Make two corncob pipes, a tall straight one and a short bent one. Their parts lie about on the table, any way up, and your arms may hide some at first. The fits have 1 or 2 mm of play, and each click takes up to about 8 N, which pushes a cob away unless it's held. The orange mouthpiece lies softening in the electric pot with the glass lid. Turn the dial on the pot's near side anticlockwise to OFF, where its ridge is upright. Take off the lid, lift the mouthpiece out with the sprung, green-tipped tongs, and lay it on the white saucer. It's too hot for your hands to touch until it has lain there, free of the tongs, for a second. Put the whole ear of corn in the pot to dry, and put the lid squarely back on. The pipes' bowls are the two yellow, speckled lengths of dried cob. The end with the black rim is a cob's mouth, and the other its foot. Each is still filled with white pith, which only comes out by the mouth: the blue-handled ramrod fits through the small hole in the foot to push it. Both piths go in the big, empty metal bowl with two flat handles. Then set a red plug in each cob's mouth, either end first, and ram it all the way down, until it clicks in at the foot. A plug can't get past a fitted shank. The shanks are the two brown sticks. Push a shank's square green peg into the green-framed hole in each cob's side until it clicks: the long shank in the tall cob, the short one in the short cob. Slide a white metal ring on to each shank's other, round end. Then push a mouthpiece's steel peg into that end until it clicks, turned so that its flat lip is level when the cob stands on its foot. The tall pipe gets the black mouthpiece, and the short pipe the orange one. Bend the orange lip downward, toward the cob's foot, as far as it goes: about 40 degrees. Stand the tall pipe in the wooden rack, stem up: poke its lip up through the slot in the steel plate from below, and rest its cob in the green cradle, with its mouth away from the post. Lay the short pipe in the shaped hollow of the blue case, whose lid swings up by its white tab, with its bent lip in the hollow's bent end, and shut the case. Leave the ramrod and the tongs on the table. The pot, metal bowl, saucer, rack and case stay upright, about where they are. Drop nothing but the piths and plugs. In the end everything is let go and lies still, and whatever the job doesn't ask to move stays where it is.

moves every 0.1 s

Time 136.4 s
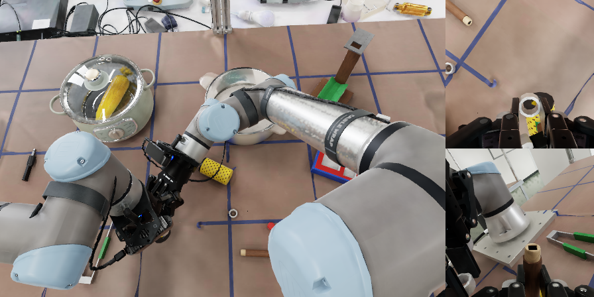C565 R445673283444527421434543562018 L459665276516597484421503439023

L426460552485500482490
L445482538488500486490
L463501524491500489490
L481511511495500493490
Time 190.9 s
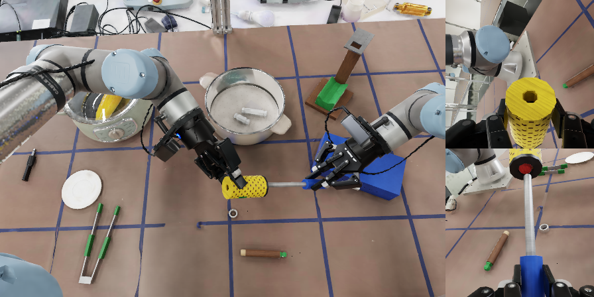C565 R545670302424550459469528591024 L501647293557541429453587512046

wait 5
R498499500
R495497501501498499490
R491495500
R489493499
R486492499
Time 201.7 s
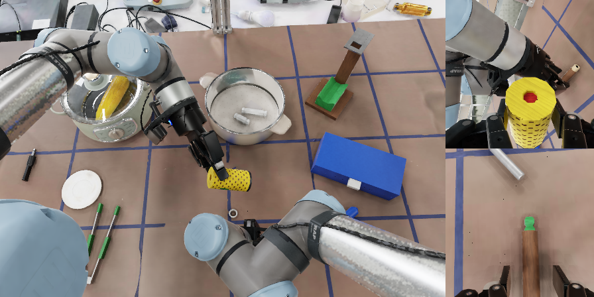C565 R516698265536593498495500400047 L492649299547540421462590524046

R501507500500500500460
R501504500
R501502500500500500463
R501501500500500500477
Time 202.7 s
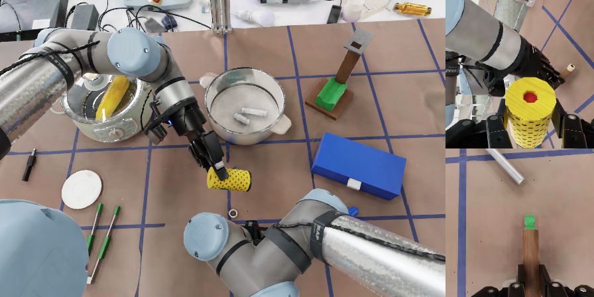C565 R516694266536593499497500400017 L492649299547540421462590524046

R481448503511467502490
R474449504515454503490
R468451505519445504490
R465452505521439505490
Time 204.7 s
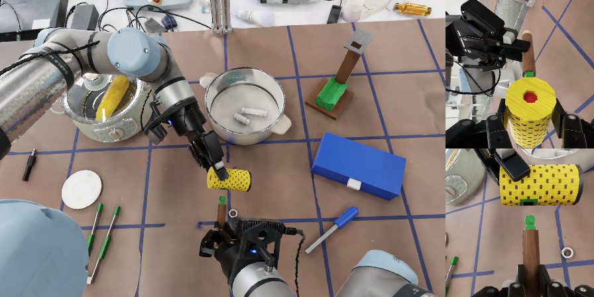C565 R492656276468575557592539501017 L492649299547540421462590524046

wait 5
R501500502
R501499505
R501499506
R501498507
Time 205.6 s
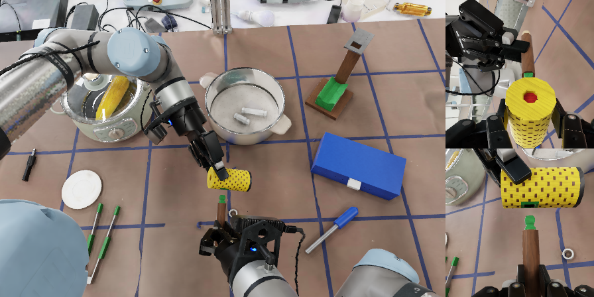C565 R492656277467575557592539501017 L492649299547540421462590524046

R501498507
R501499506
R501499506
R501499505
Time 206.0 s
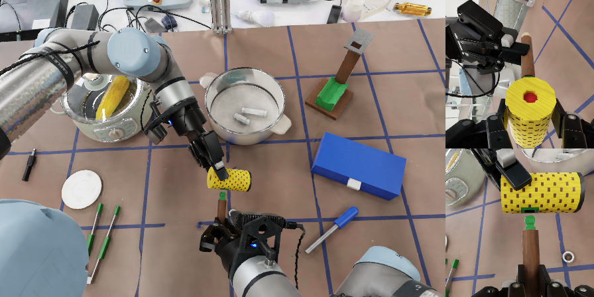C565 R492655278467575557592539501017 L492649299547540421462590524046

R501499505
R500499505
R500499505
R500499506
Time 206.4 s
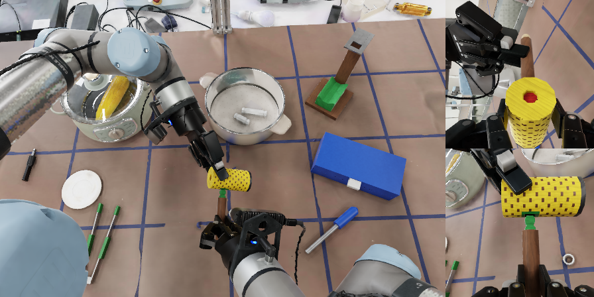C565 R492655280467575557592539501017 L492649299547540421462590524046

R501499507
R501499508501501500490
R501499509
R501499510
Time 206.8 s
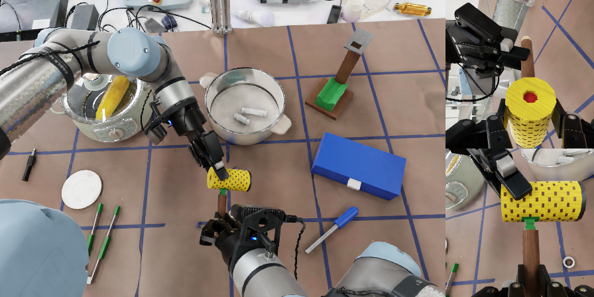C565 R492655281468575558592539501017 L492649299547540421462590524046

R501498511
R501498512
R501499509
R501499506
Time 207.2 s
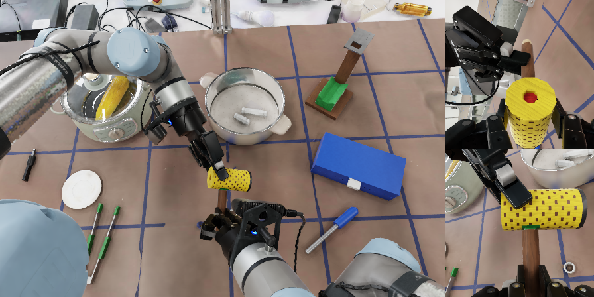C565 R492654283468575558592539501017 L492649299547541421462590524046

R500499504
R500500502
R500500502
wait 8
L500499500500500500526
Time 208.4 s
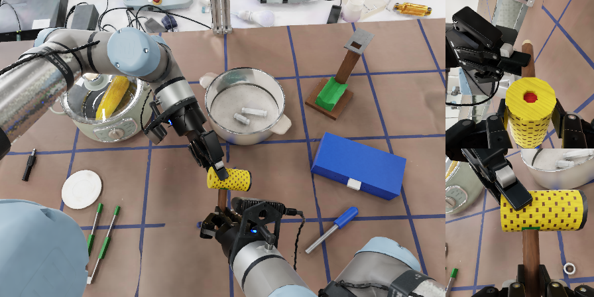C565 R492654284468575558592539501017 L492649299547541421462589524046

L500499500500500500526
L499499500500500500526
L499499500500500500526
L499499501500500500520
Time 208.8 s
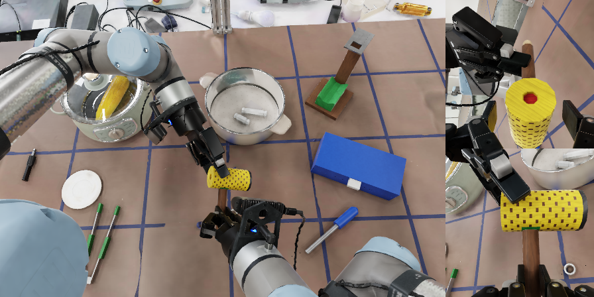C565 R492654284468575558592539501017 L492649299547541421462590524071

hold
L492493514
L485487526
L477483531500501501500
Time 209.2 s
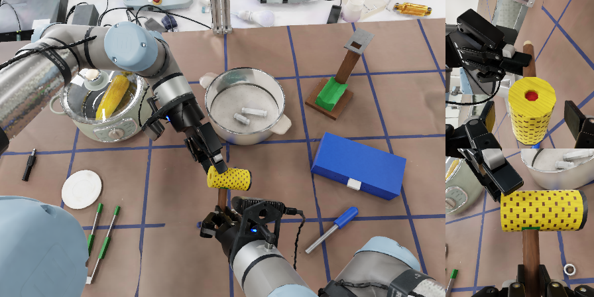C565 R492654284468575558592539501017 L491647302547541421462589524072

L471481533501501502500
R509490522492502500490 L461484503503501508500
R518479544483504499490 L453488474506502513500
R524472564475506498490 L446492447508502518500
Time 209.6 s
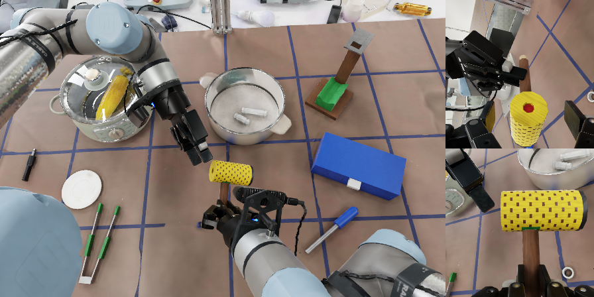C565 R494653289469578555592538497017 L482643304543545422458587527072

R529466577469508497490 L442495429510502521500
R526468582463511496490 L442500421512501524500
R523471583459513496490 L444504418513501526500
R508484577452517495490 L452516420518498531476
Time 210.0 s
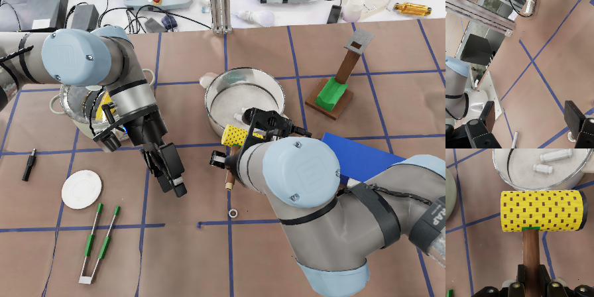C565 R499646309476592532593532480017 L468642286532559426443574535072

R495496571446521494490 L460528424523495535476
R477512557443525493490 L481545440531489538476
R464524545441527492490 L499558454538483539490
R450537527445528492490 L522565480539480534493
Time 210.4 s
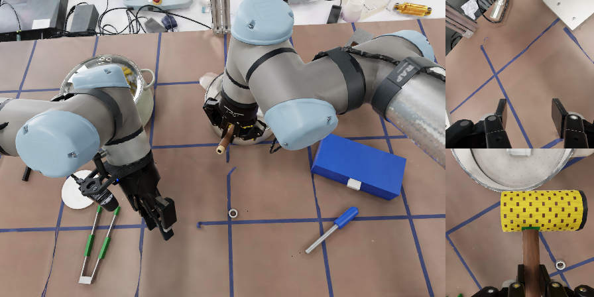C565 R495647324483598491587511452017 L462651271514582445421543544049

R440546512449527491490 L539568501539478528500
R431554497455525491490 L553565521535478520500
R424559485459523491490 L562562534531479514500
R426558480465521492490 L569559543527481509500
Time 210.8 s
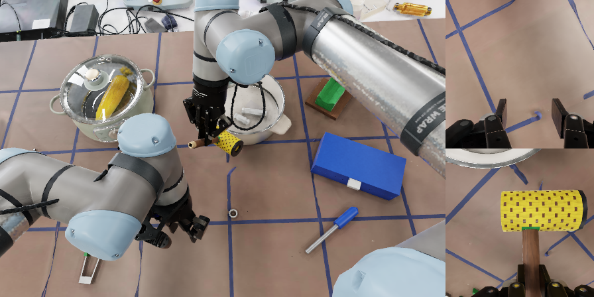C565 R480659326484589457575483436017 L473667274503596474408513537049

R429556477469519492490 L572557548524482506500
R442545479476515494490 L569553547521485504500
R454536483481511495490 L565549545519486503500
R470524488488507497490 L553539537515489502500
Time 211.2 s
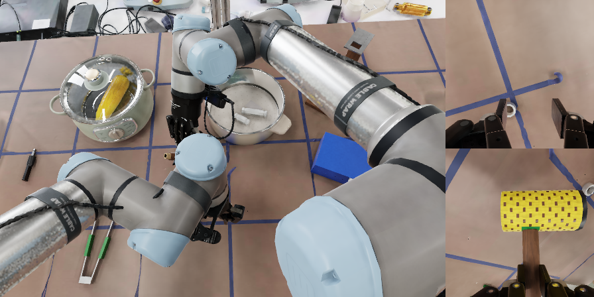C565 R465671321482579441564464432017 L489680286501600492404503526049

R481514492492504498490 L542531529511491501500
R490508494496502499490 L528521519507494501500
R494503496 L517513511504497500500
R497502497 L509508506
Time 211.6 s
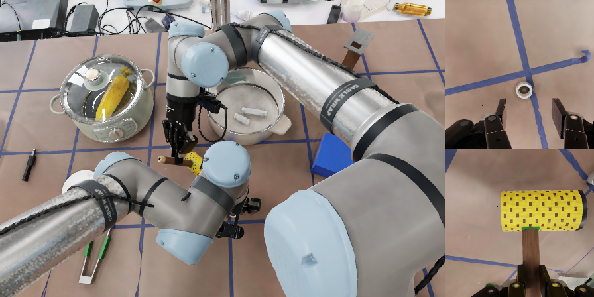C565 R462673320481577438562461432017 L497685291500600500402500521049

R498501498 L505504502
R499500498 L503503501
L502502500
hold
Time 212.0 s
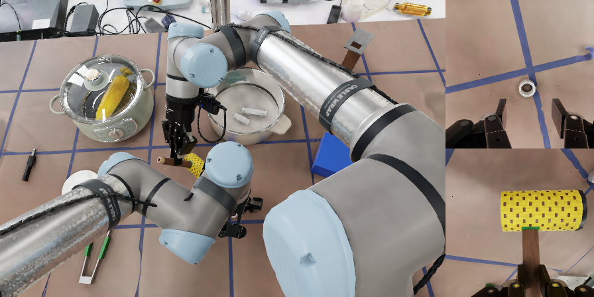C565 R462674320481576438562460432017 L498686292500600500402500520049

hold
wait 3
L499514500
L499528500500502500500
L499537500
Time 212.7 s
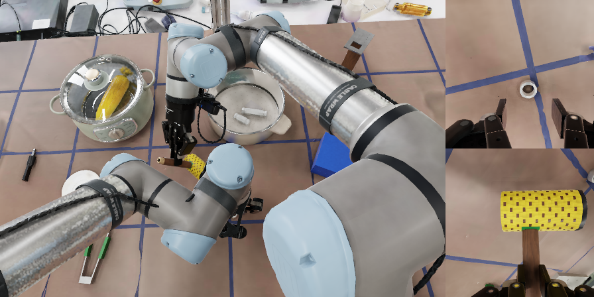C565 R462674319482576438562460433017 L498688292500600500402500521049

L499542499
L499536499
L499529499
L499519499500500500460
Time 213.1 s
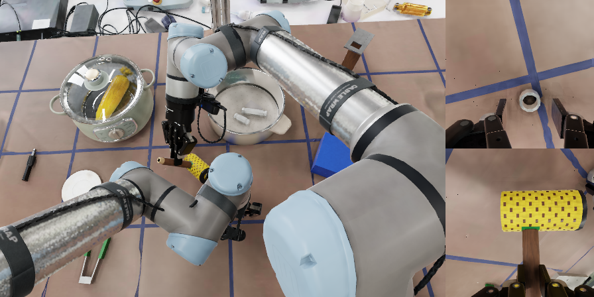C565 R462673319482576438562460433017 L498698292500600500402500522049

L499512499500500500460
L499507499500500500460
L499504500
L499502500500500501468
